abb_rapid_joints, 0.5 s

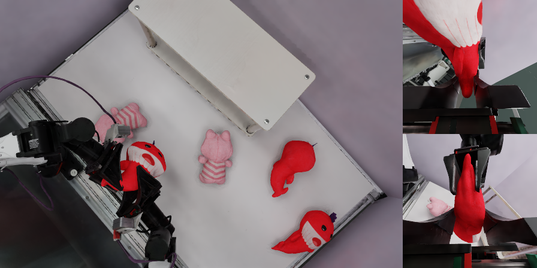R joints 47 77 32 61 -37 -33, 208 47 284, 8 97 21, 72 -20 67, 61. L joints -29 62 64 -41 46 -96, 168 47 328, 12 -90 -43, 63 -26 73, 31. Camera 394 -41 1191, 4 5 -100, 75 -66 0
T_ROB_R: MoveAbsJ [47.3,77.3,32.1,61.0,-36.9,-33.3], vmax, fine, tool0;
T_ROB_R: g_MoveTo 60.7;
T_ROB_L: MoveAbsJ [-28.8,61.9,63.7,-40.7,46.2,-95.8], vmax, fine, tool0;
T_ROB_L: g_MoveTo 30.8;

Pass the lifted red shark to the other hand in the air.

T_ROB_R: MoveAbsJ [47.3,77.4,32.2,61.5,-36.9,-33.3], vmax, fine, tool0;
T_ROB_R: g_MoveTo 19.5;
T_ROB_L: g_MoveTo 70.1;
